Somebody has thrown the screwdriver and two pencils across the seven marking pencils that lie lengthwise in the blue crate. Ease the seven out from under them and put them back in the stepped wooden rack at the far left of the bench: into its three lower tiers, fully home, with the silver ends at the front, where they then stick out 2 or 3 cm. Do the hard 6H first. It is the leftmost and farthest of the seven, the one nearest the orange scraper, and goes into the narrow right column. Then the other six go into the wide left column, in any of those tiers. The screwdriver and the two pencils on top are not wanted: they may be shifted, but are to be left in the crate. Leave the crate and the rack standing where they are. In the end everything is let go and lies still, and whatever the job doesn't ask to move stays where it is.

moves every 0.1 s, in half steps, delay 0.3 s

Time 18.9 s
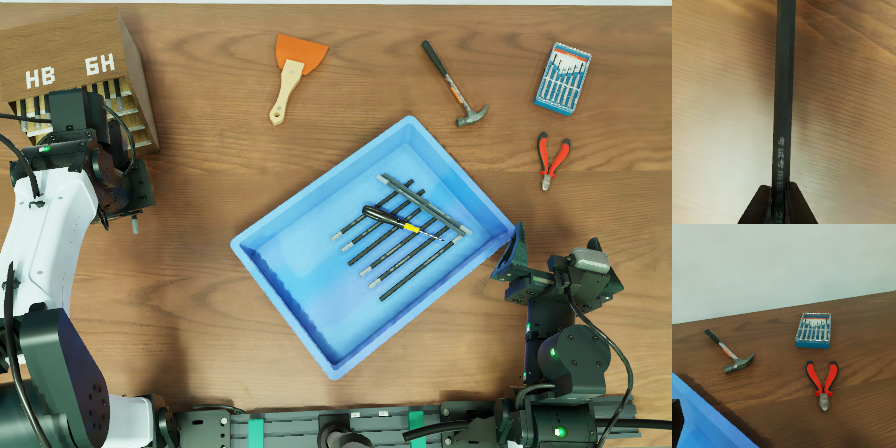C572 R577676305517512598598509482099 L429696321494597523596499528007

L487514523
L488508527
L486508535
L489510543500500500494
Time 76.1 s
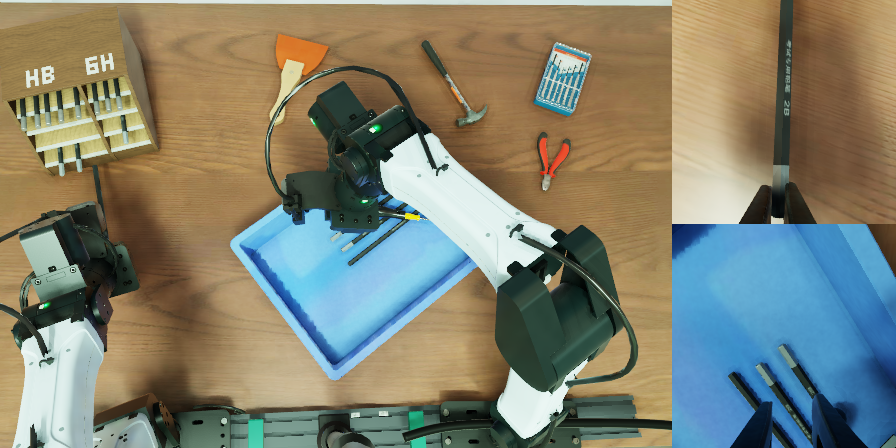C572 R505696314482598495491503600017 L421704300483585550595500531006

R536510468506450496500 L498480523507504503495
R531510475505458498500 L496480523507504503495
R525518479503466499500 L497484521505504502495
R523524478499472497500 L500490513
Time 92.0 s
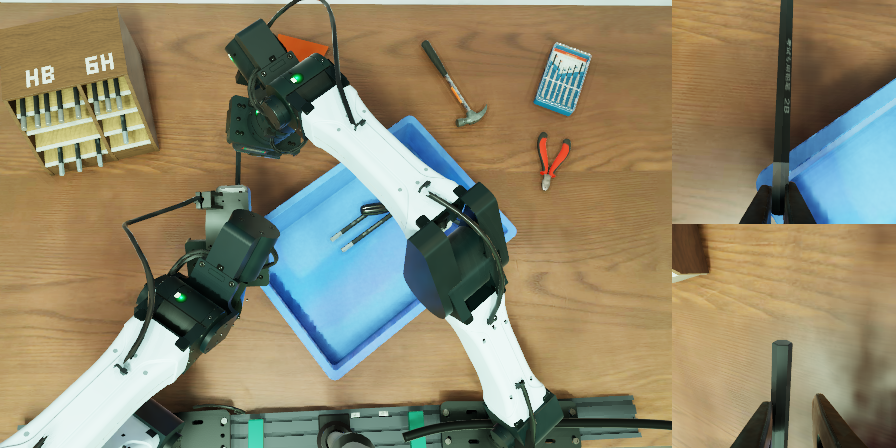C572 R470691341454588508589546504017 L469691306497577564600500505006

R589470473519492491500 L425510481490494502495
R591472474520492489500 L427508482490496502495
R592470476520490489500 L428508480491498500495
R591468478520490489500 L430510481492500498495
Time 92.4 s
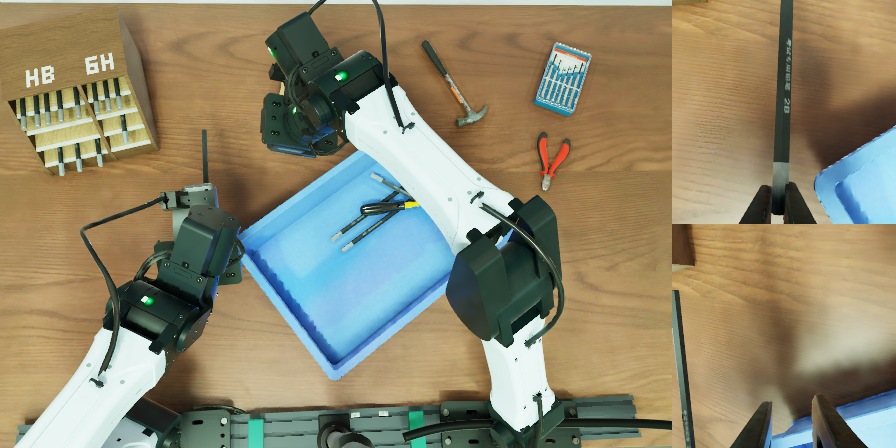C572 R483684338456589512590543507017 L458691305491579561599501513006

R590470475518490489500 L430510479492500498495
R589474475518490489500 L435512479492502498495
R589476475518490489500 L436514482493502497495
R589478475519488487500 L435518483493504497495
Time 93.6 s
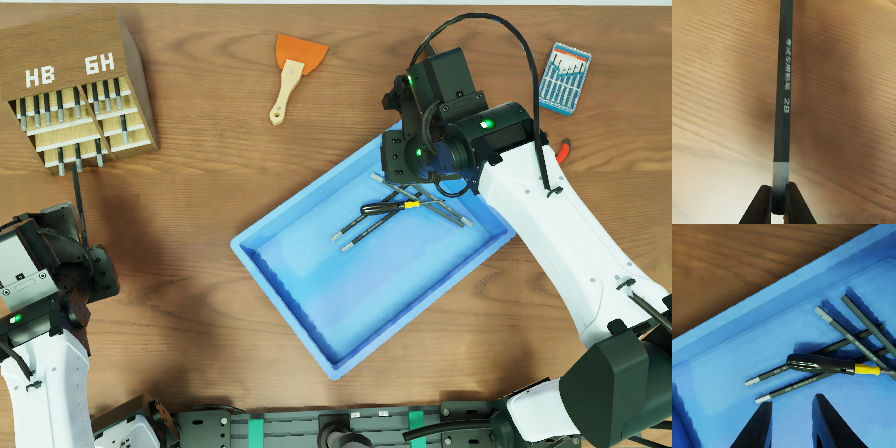C572 R525678329471592526595525520017 L416697297482584551595501532006

R537494477505494494500 L471474524508504502495
R535492476504494495500 L469470530510504502495
R535494476504494495500 L468468532509504504495
R533494476502494495500 L469470530509504504495
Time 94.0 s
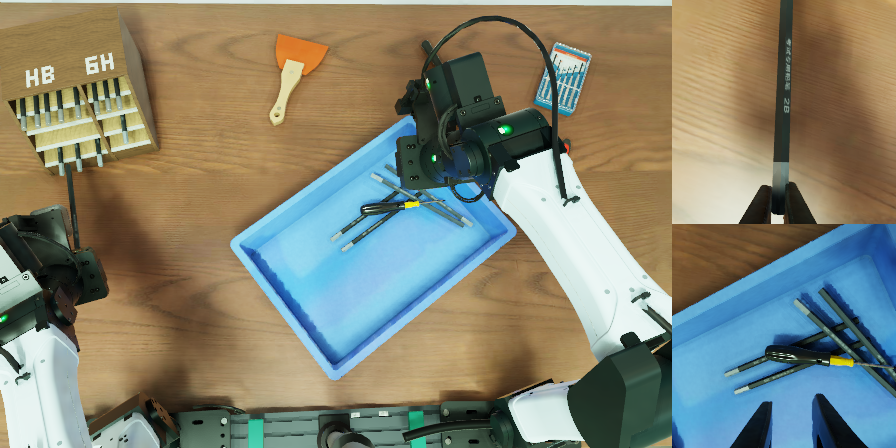C572 R529678328473592527595521523017 L413698297484584551595500530006

R532494473502492495500 L469470530509504504495
R523496478502494495500 L475470526509504504495
R523494480503494497500 L478472525508504502495
R522492481503494497500 L478472523508504502495
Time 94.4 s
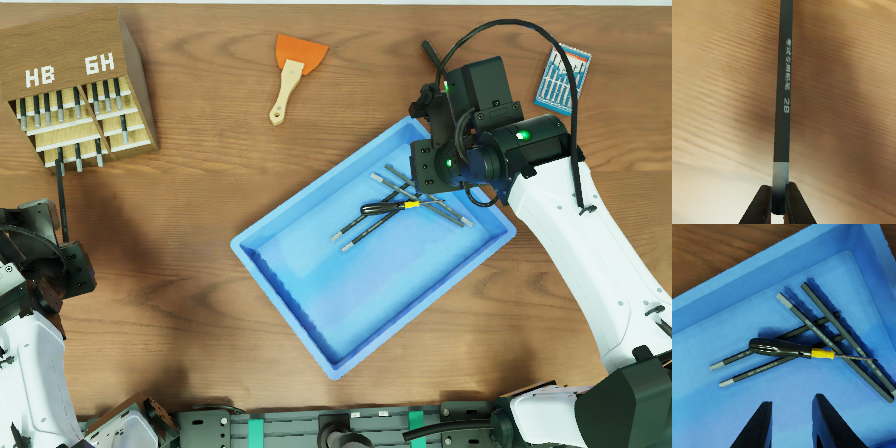C572 R534677326474592528595519524017 L408697299483584552595500530006

R524490480503494497500 L476472524508504502495
R522492481503496497500 L479478521508504502495
R521494483 L483484519506502501495
R521498483 L486488516
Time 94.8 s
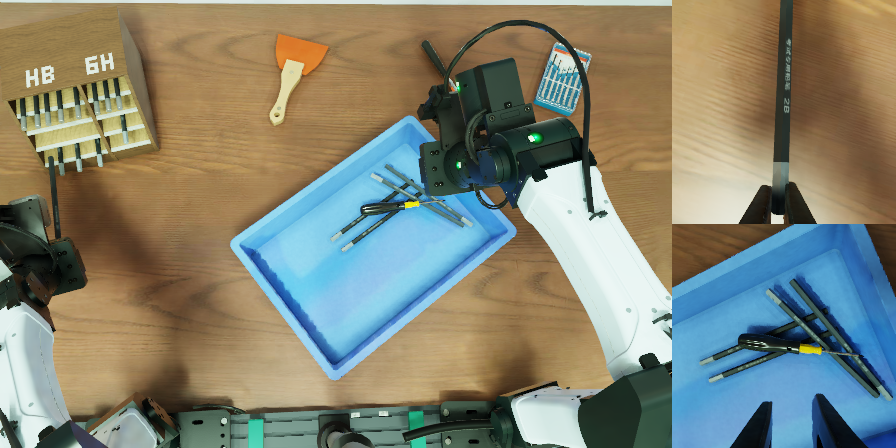C572 R537677326475593529595518525017 L406697300484584552595500530006

R516500483 L488484517505502502495
R511500481 L491480516505502502495
R506498481 L492478514506502501495
R506498481 L491478516506502501495
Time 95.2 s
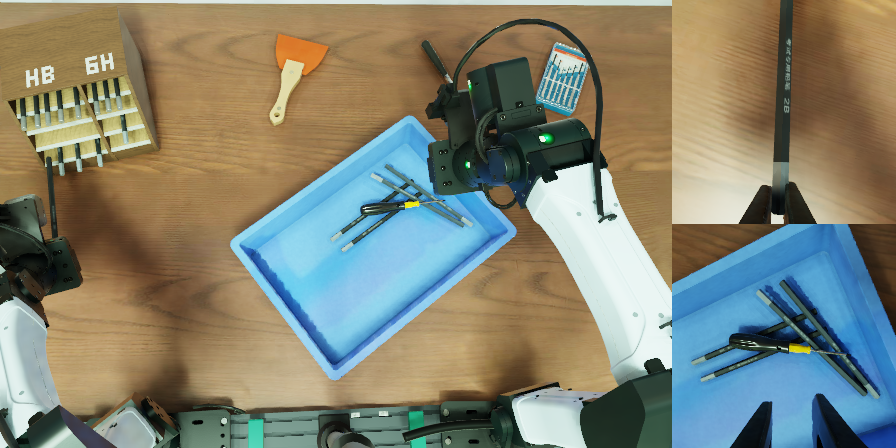C572 R539676326476592530595517525017 L404698300485585551596499529006

R506498481 L491478516508502502495
R506498481 L493476516507502503495
R502496486 L494480513505502502495
R500498491 L496484509
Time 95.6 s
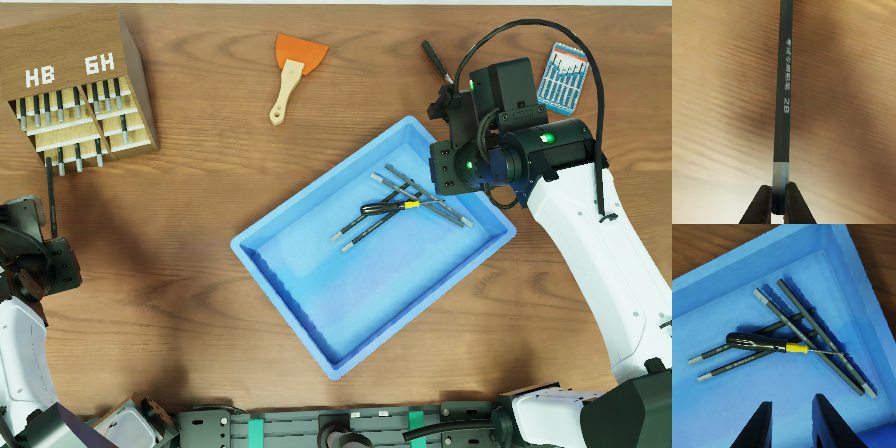C572 R540676326476592530595516525017 L404698300485585551596499529006

R500502496 L498492504
R499502497
hold
hold
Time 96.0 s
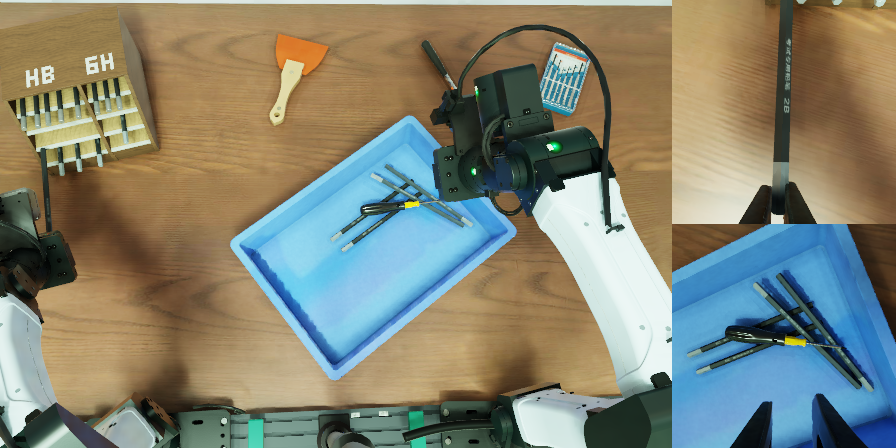C572 R541676324476592530595516526017 L403696302485583553596500528006

hold
R507500499501500498500 L498498508498496499495
R515498496 L496498518496494498495
R540496490502500492500 L493504525495494496495
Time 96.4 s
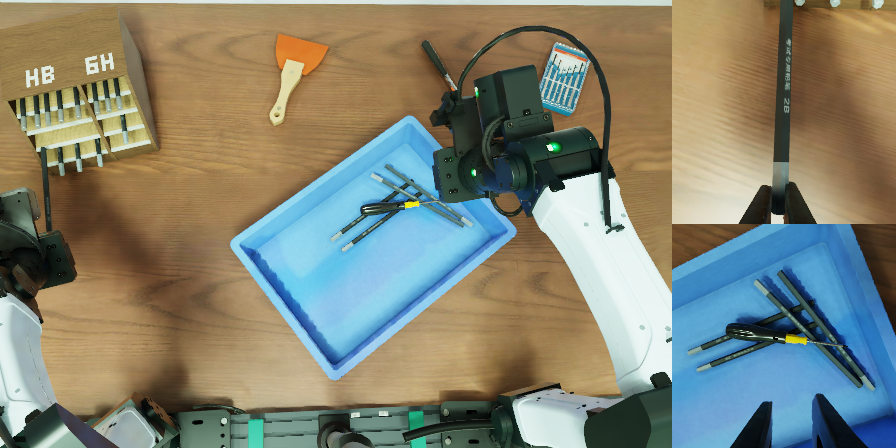C572 R541676324476592530595516527017 L403696302485583554596500528006

R559494487503498488500 L492518523492494494495
R573492485506494487500 L492520523491494496495
R578494483505492485500 L490512526492494498495
R561496486504490486500 L487508538496494500495
R542498490503490488500 L484510545499494502495
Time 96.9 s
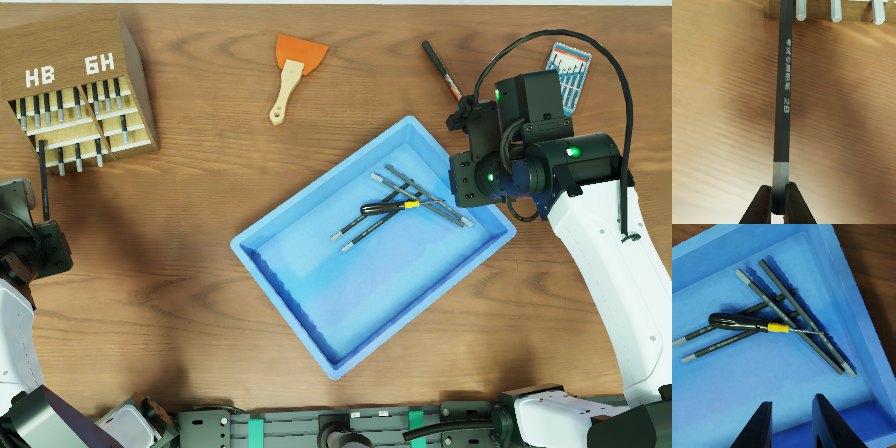C572 R547675322479593530596514525017 L402696306486584553596498529006

R529500494502490490500 L482514553500494504495
R527500493502494492500 L482516560500494504495
R529500494502494492500 L480518563500494504495
R530500492501496494500 L480520563500494504495
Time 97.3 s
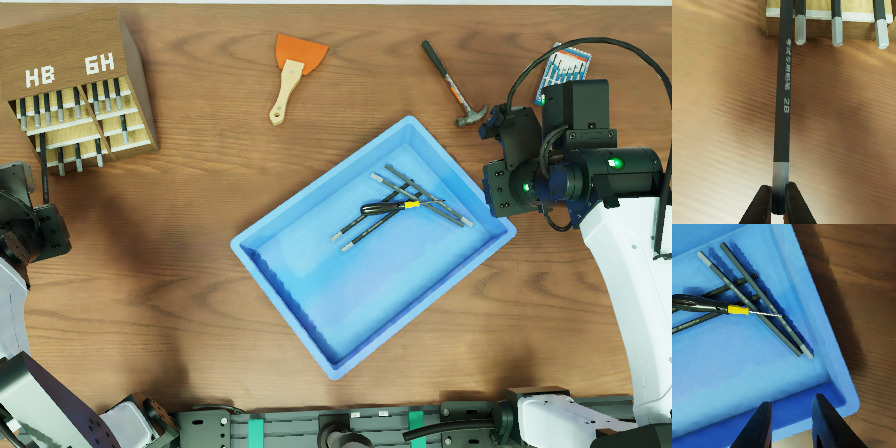C572 R557674320483593532596508528017 L400697312487584552596497528006

R530500492499496493500 L481520562499492502495
R527500493499496493500 L480520563499492502495
R527498495501494494500 L480518563499492502495
R527498495501496494500 L480518563497494501495
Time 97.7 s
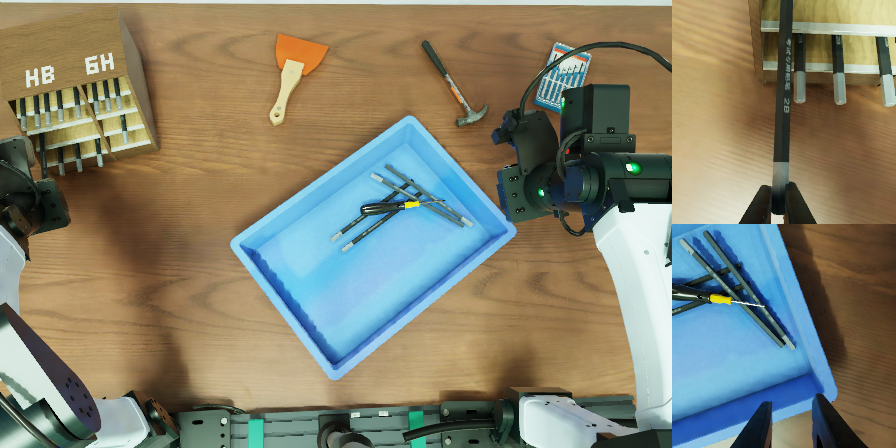C572 R562674318485594532595505529017 L397699323485583554596499528006

R527496495501496494500 L485516552497494503495
R525498494501496494500 L487514543497494503495
R517498497502496496500 L493514530496494500495
R509498500 L494514523496494500495
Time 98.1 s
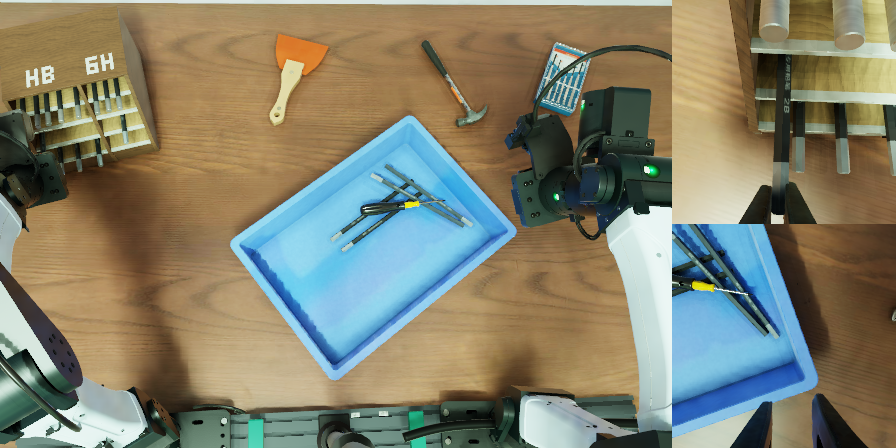C572 R567674317488594531595503530017 L394700334485582555596498528006

L497516512496496500495
L498516504496498500495
L499516502496498500514
L499514502497498501512
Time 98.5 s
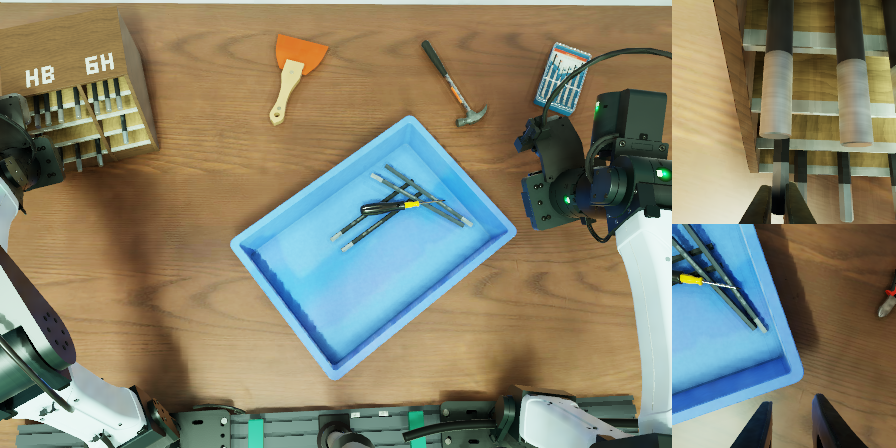C572 R570673317489594532595500532017 L392700339485582555596499528006

L501514503497498501509
L504514502
L504516502
L500514500
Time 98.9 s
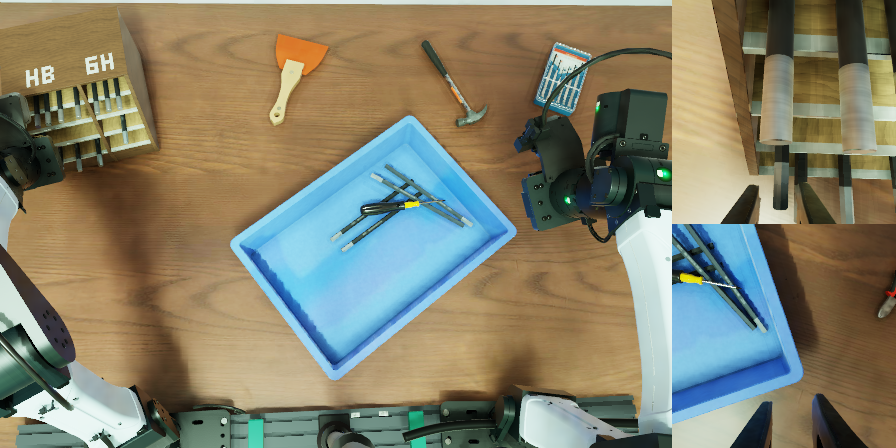C572 R570673317489594532595500532017 L392700339485582555596499528017

L503512493
L508508486496498500500
L512502473
L516496459
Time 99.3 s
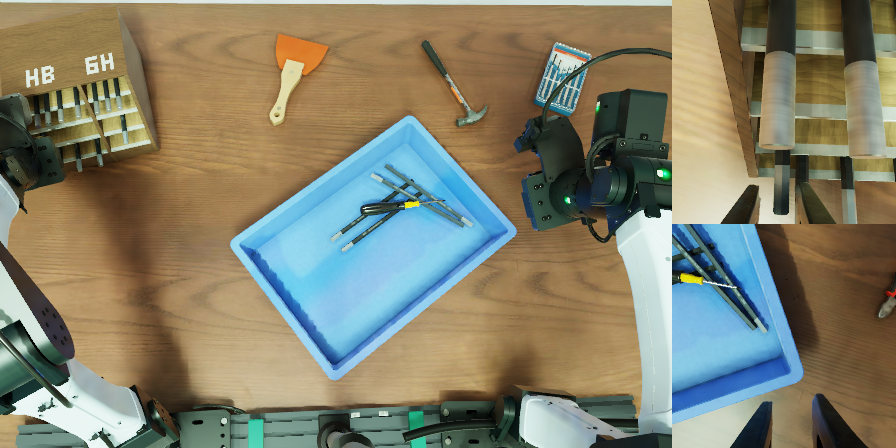C572 R570673317489594532595500532017 L391701339485582555596499529017

L527484442
L531464433500502500500
L551462442502510501500
L566472451499518502500
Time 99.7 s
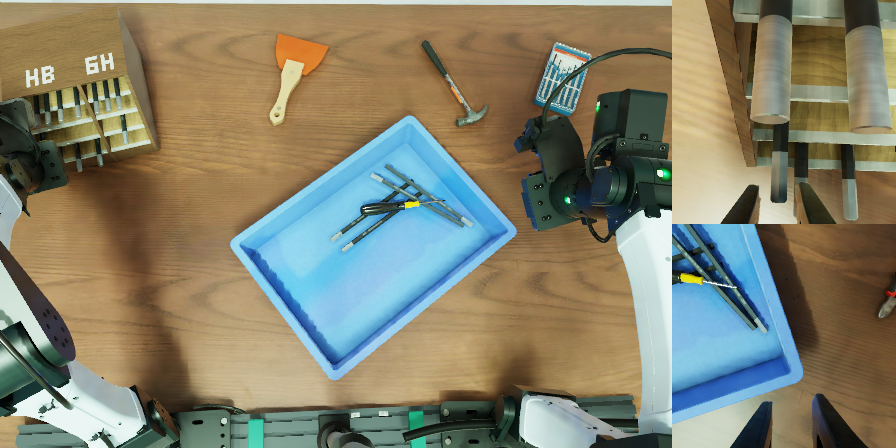C572 R570673317489594532595500532017 L393702337485583553596499529017

L585490462496528498500
L597500470496534498500
L598502474498534499500
L598500472499536497500
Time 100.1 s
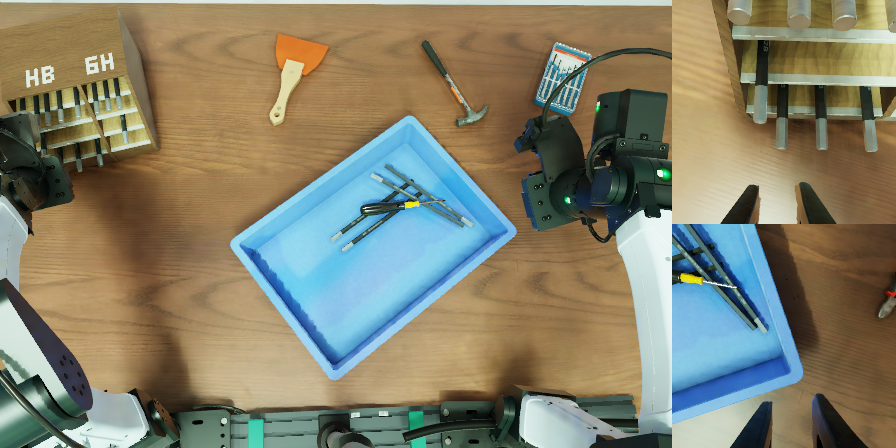C572 R570673317489594532595500532017 L399697330486583554597500526017

L601500471497536497500
L597500472497536497500
L598502472499536497500
L599502471499536497500
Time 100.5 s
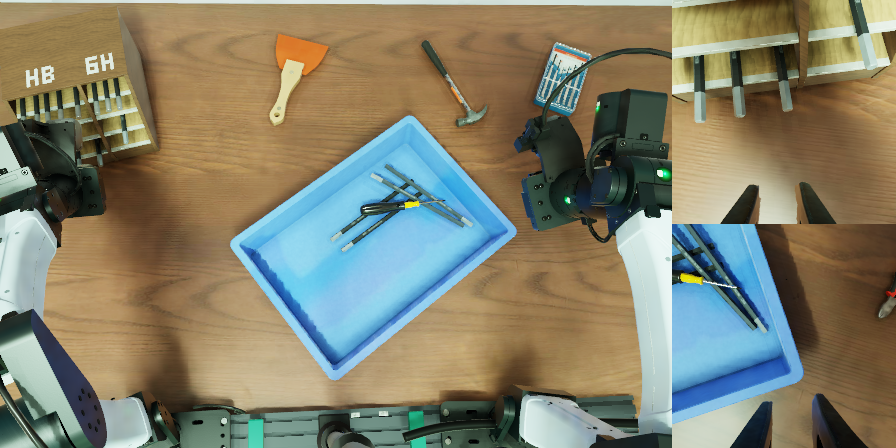C572 R570673317489594532595500532017 L413696327494584554600501510017

L596502469497534497500
L596502469497534497500
L596502469497534497500
L592504467497534497500
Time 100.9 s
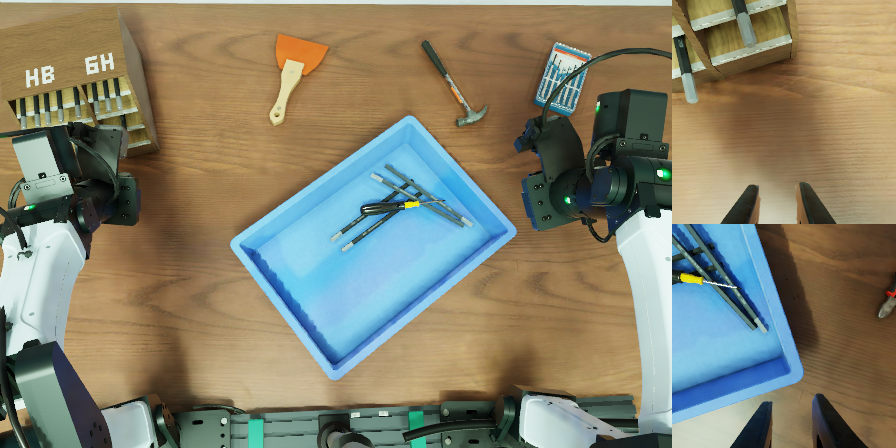C572 R570673317489594532595500532017 L428696325504584554600501492017

L590506466497532497500
L591508465496530498500
L584510466495526498500
L579514466494524499500
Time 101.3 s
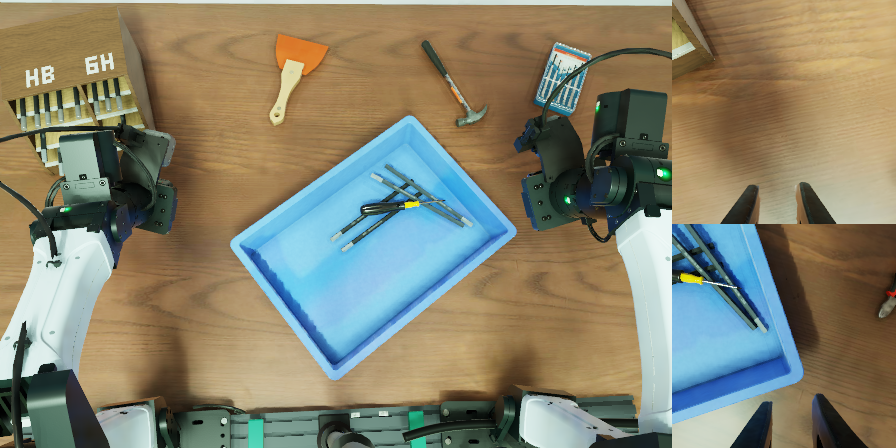C572 R570673317489594532595500532017 L442695324513585552597501475017

L577518467492524498500
L578522465491524500500
L577518471493522501500
L578514478496522500500
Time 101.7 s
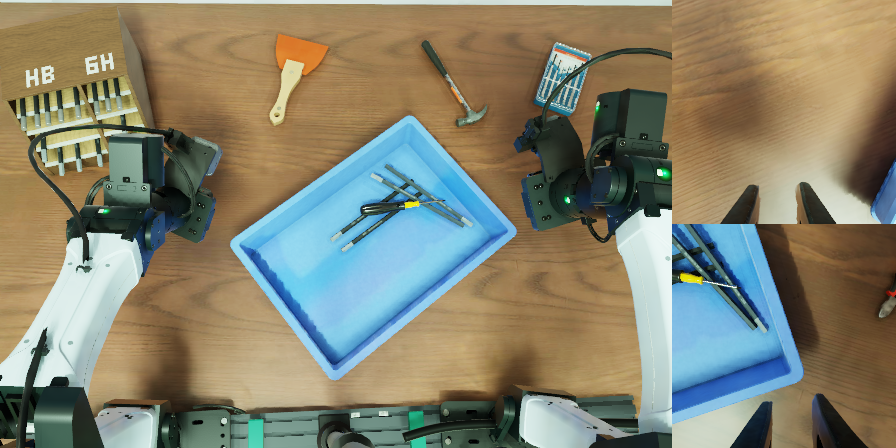C572 R570673317489594532595501532017 L457696321521585548591501459017

L577506485497520501500
L577502489500520500500
L580496493502522501500
L579496495503520499500
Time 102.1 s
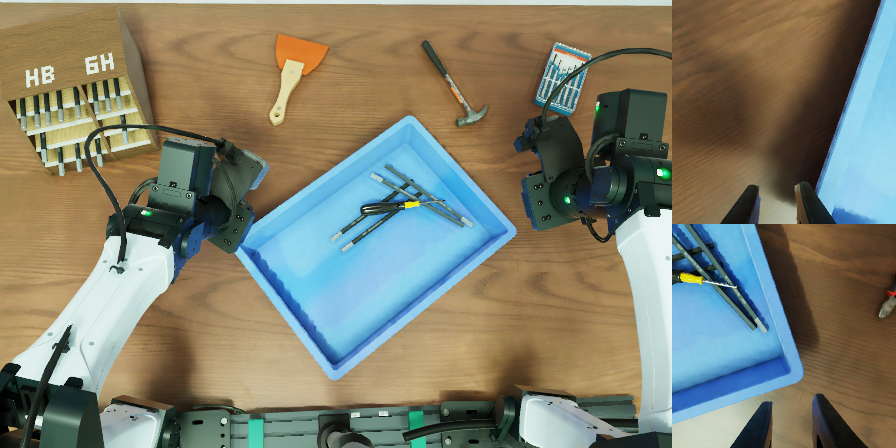C572 R570673317489594532595501532017 L472698318528586542583500445017

L579498495502520501500
L580500493500522500500
L578502494500522500500
L559502496500514500500
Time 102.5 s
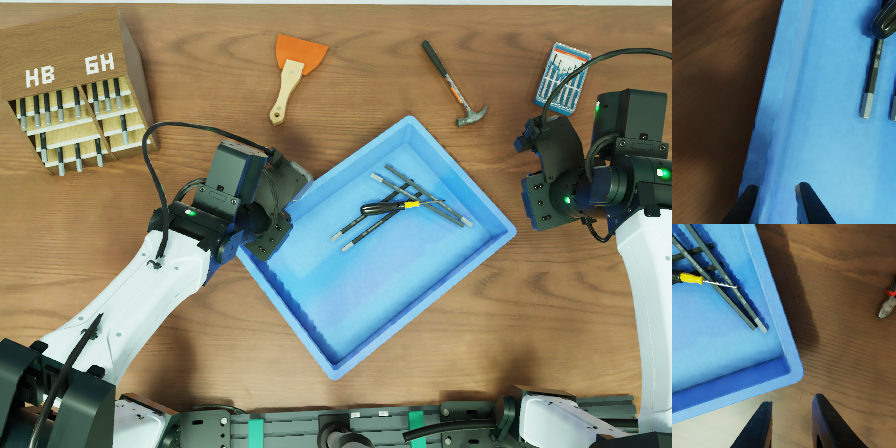C572 R570673317489594532595501532017 L486699315534587537574500433017

L541502497503508499500
L521514492500504500500
L510528487497502503500
L502528486
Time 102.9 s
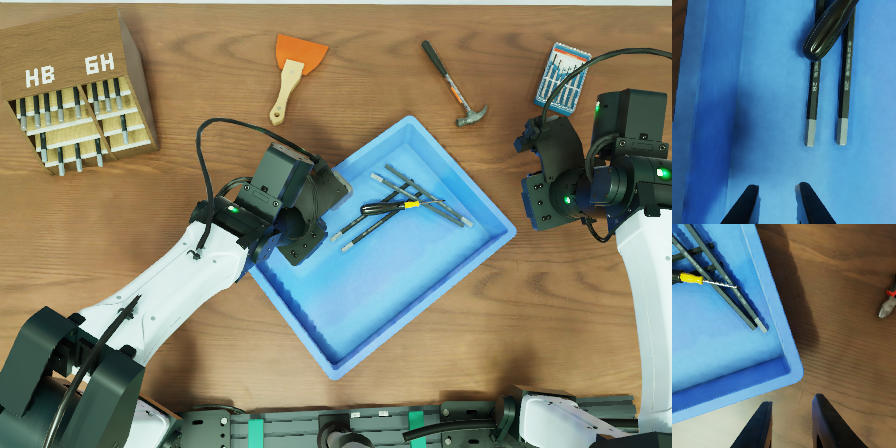C572 R570673317489594532595501532017 L497700313537587532566499425017

L500530485
L500532487
L499540482
L497546477492498503500
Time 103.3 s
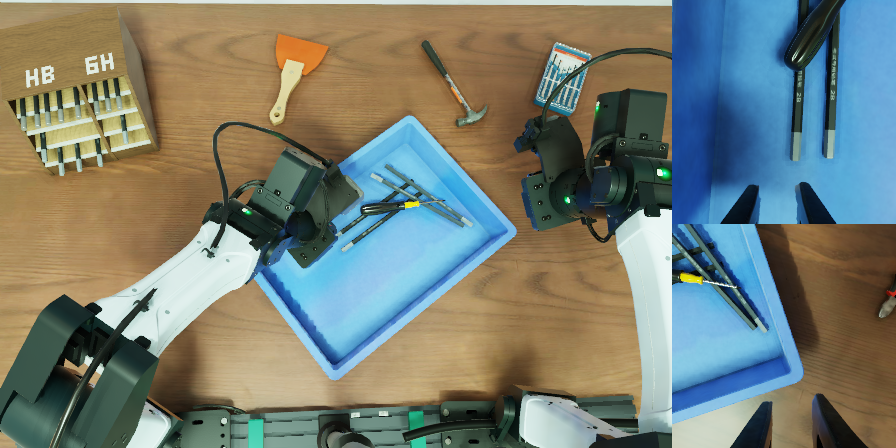C572 R570673317489594532595501532017 L501702313538587531564500423017

L495538478492498503500
L496532480495500502500
L499528484
L499530482
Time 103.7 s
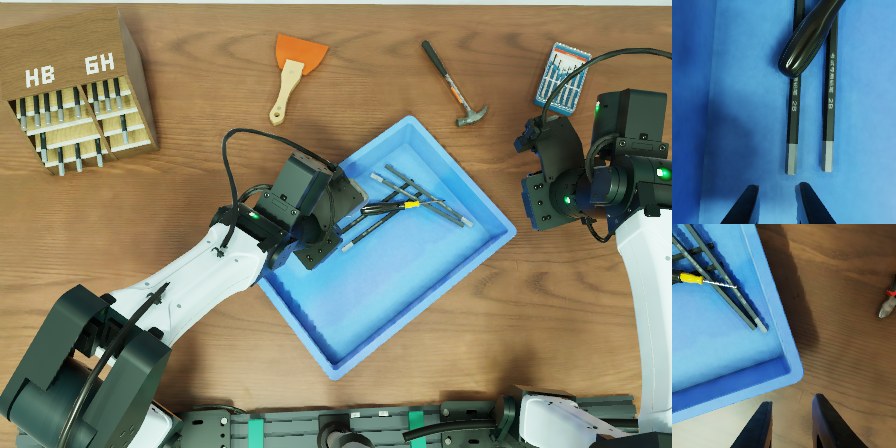C572 R570673317489594532595501532017 L503705313539587532564500423017

L498530486497500503500
L498528490497500501500
L496528489
L493526486
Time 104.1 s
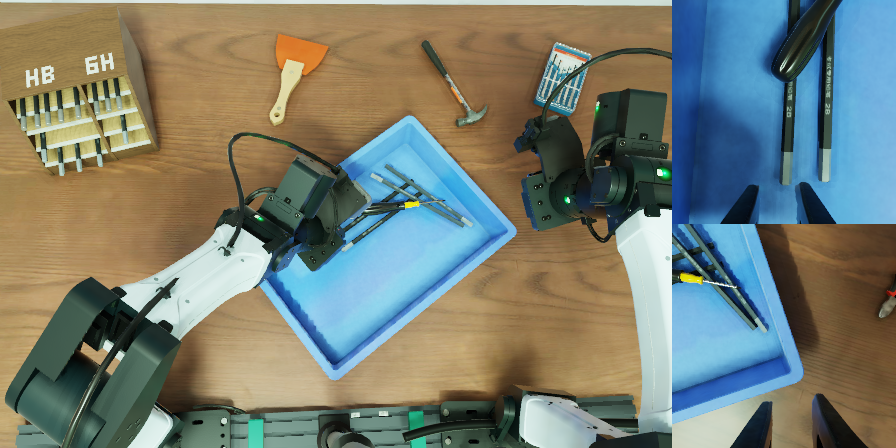C572 R570673317489594532595501532017 L504707314540586532563500422017

L490522482
L490518482
L490516482
L490516484
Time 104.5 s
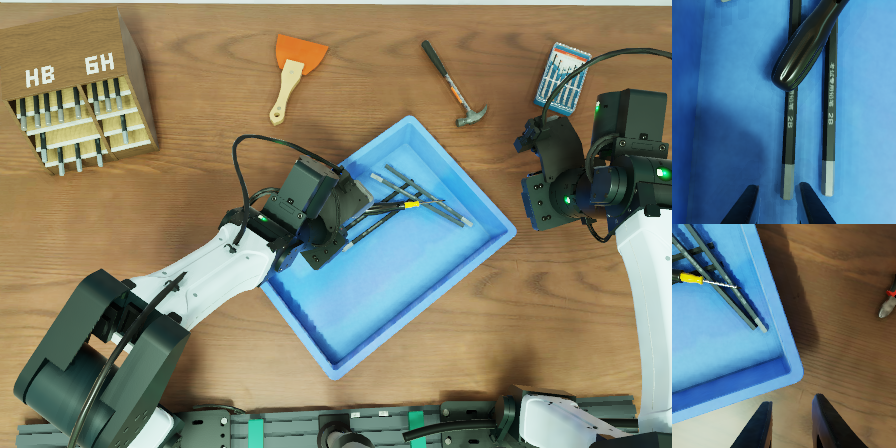C572 R570673317489594532595501532017 L505709315540585533563500422017

L490516484
L492512488
L497506492
L498502495
hold
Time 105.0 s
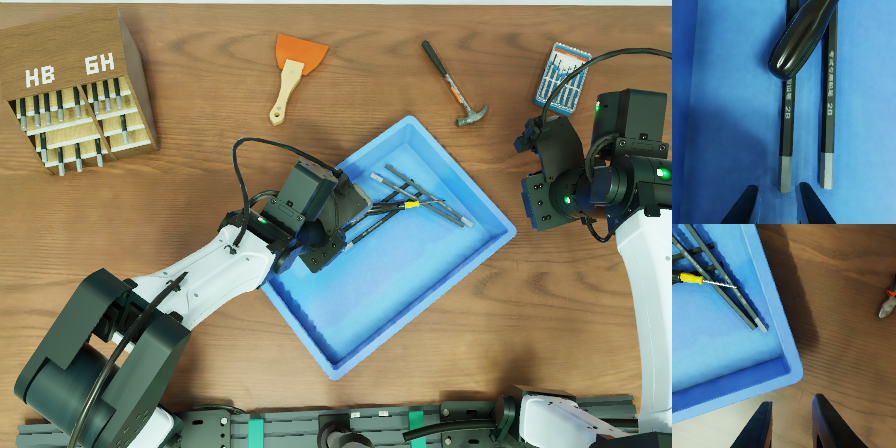C572 R570673317489594532595501532017 L504710313539586532563500422017

hold
hold
hold
hold
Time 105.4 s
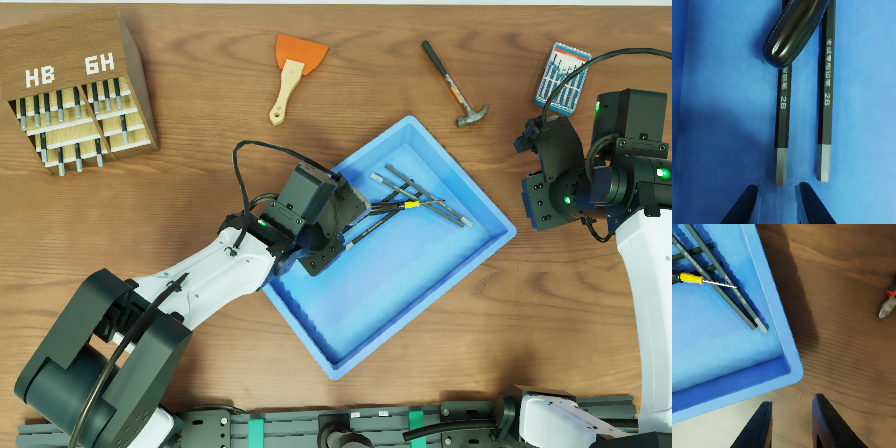C572 R570673317489594532595501532017 L504711312539587531563499423017

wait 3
L502498501501502498500
L505500498502506496500
L504514502501508498500
L499526506501508498500
L500536504498510499500
L498550495495508502500
L493550490495506502500
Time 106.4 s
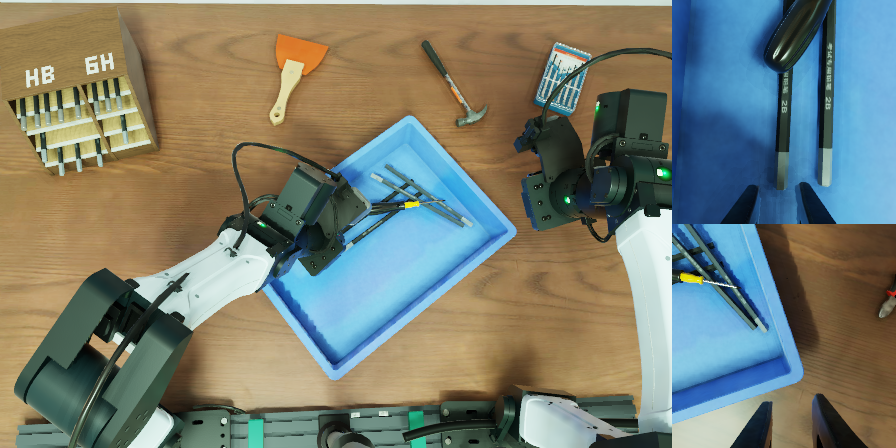C572 R570673317489594532595501532017 L504711313540586532563500422017

L491548487496506500500
L492536488495504502500
L494526489494502504500
L498516495495502502483
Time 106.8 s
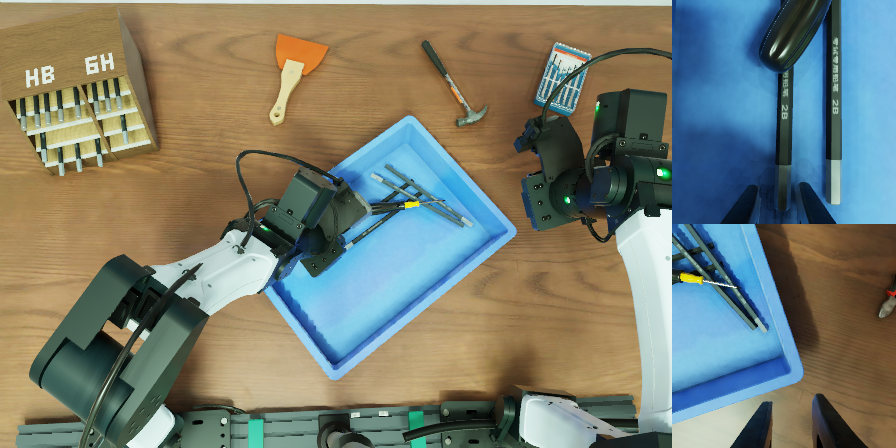C572 R570673317489594532595501532017 L505716314541585533561501421017

L498516495495502502483
L498516495495500502494
L496516494495500502494
L498516495495500502494
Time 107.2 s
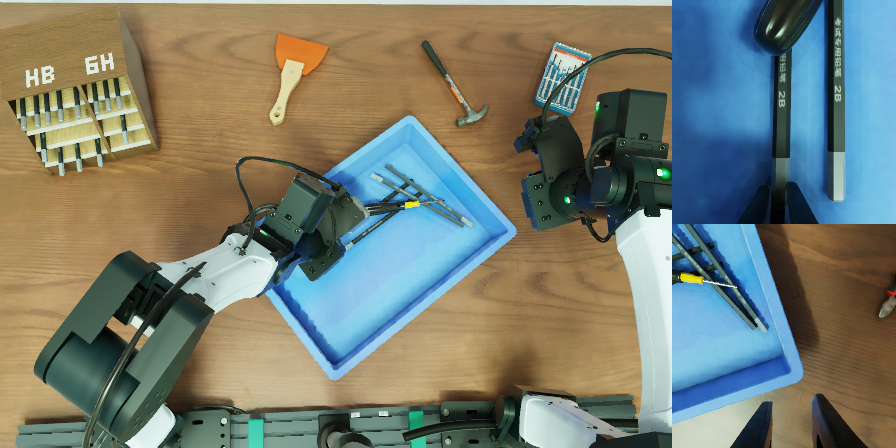C572 R570673317489594532595501532017 L504718313541585532561501421007

L507490510498502499494
L518464524503502497494
L521450527503502499494
L522442530504502500494
L523430531498500510494
L523420531492500518494
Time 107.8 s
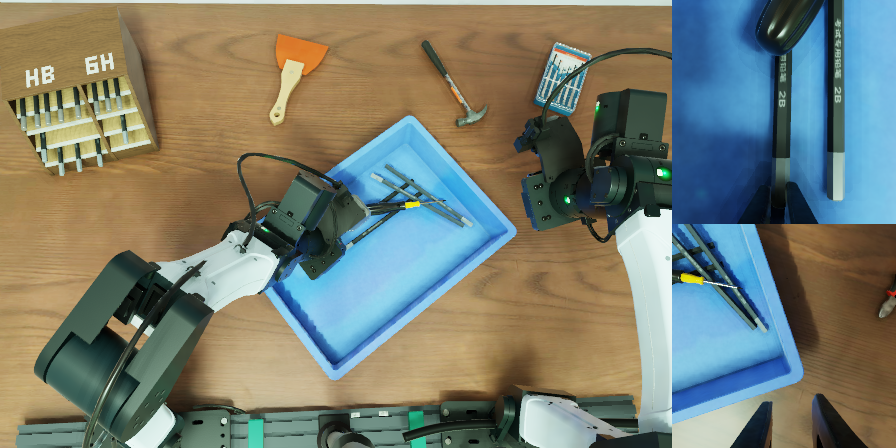C572 R570673317489594532595501532017 L504717313540587531561500421007

L518412528489500524494
L510416522488500527494
L485434504492500523494
L465452490499502517494
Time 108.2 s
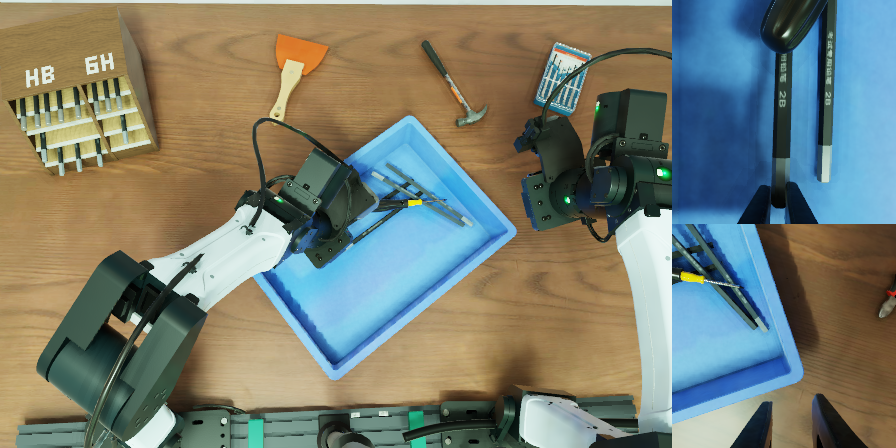C572 R570673317489594532595501532017 L505710313530593520561497421007

L462466487501502512494
L459466479505504502494
L451474469507504499494
L437478460508502497494
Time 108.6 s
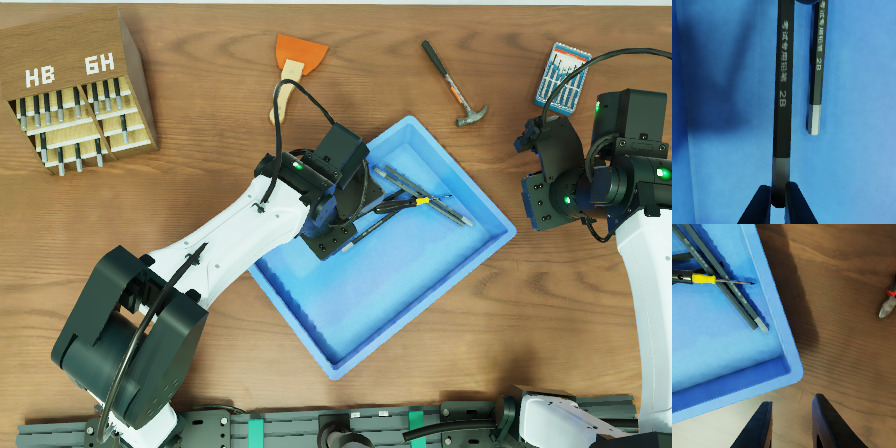C572 R570673317489594532595501532017 L502704310517598509561497421007

L434480461509502495494
L434474461511502494494
L437470460511504494494
L450448466516504483494
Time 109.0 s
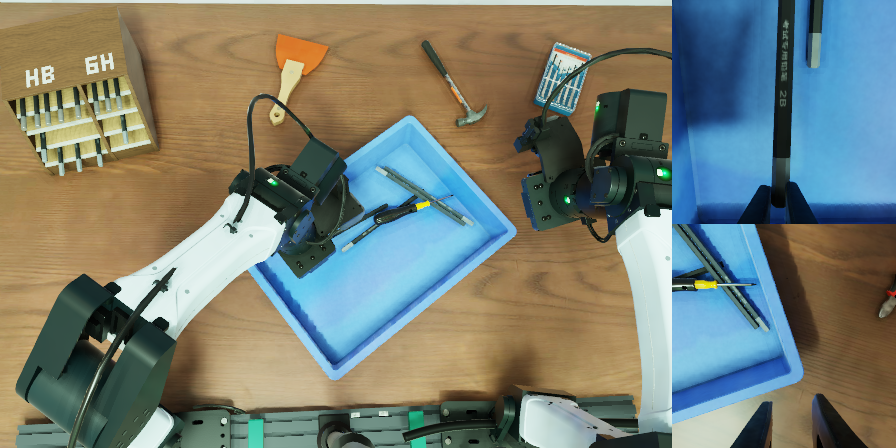C572 R570673317489594532595501532017 L493703303515599508561497421007

L460430471522504475494
L466430482524498471494
L469440490524494471494
L453468496515478481494
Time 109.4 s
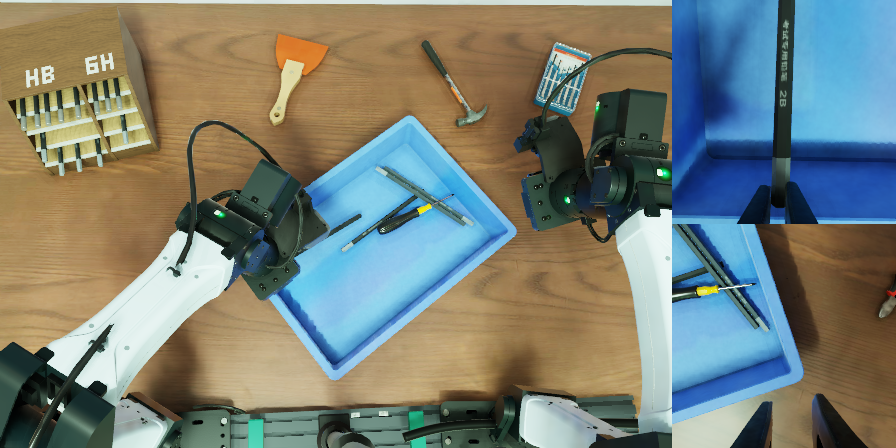C572 R570673317489594532595501532017 L482699296518597513562499421007

L438484500509466489494
L428492504505458494494
L423496504504452495494
L419496505504448495494
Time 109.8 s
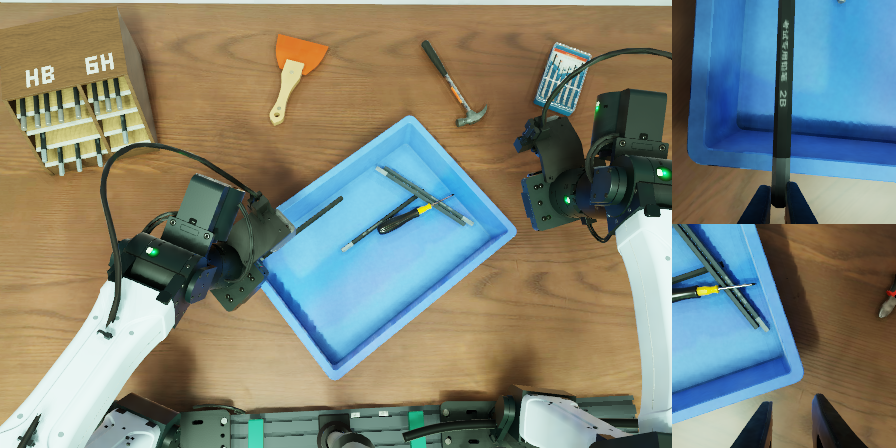C572 R570673317489594532595501532017 L474692295526593526569501427007

L417498504503446497494
L416496506503446499494
L416496506504448500494
L414496505504448500494
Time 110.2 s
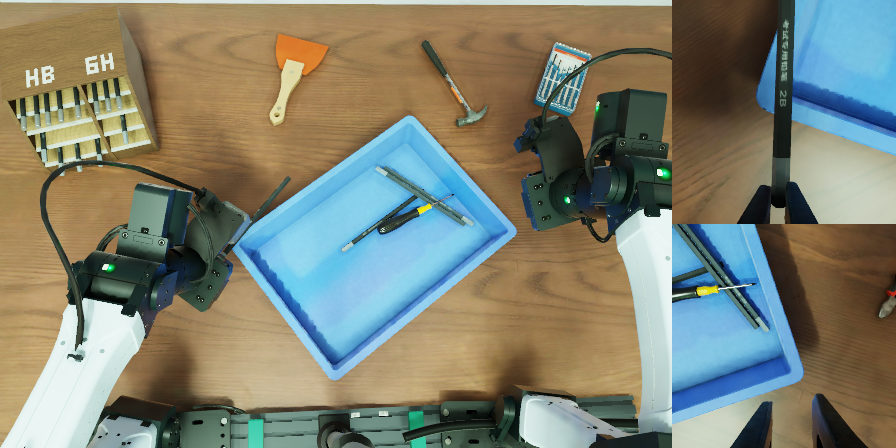C572 R570673317489594532595501532017 L461692296521592533585500447007

L415498503504448502494
L414500505504448502494
L414504505502448501494
L411498508504448502494
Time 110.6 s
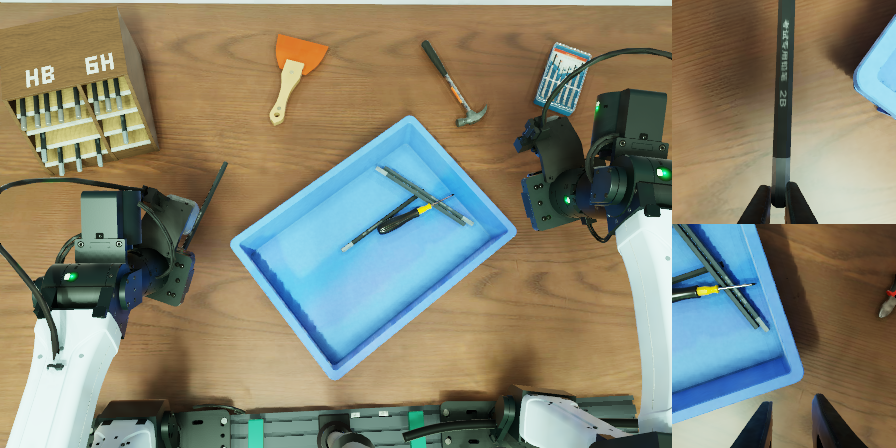C572 R570673317489594532595501532017 L448693296512592537596499473007

L411490512507448503494
L438486511507464503494
L438486511507464503494
L429486511507460503494
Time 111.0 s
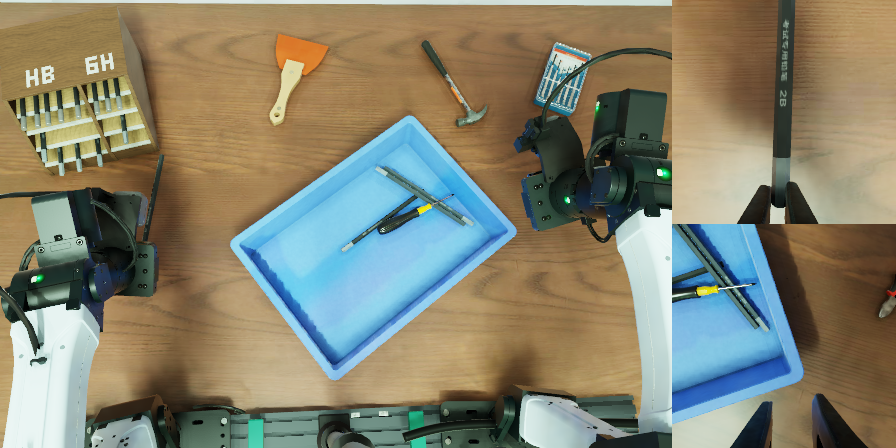C572 R570673317489594532595501532017 L434694297502592539600498500007

L432484513507464503494
L445480514506472505494
L457474522508486506494
L460468530511494505494
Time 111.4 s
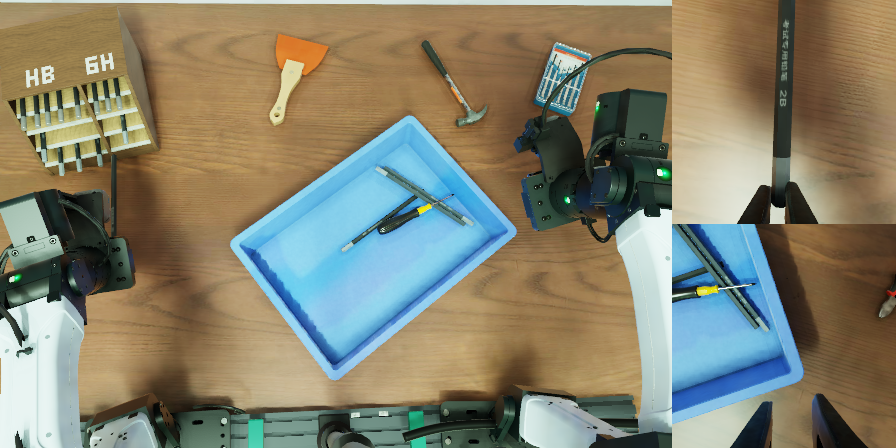C572 R570673317489594532595501532017 L425695298494592538598498520007

L459466532513498506494
L461466533512502508494
L464466532510504507494
L465468533511504505494
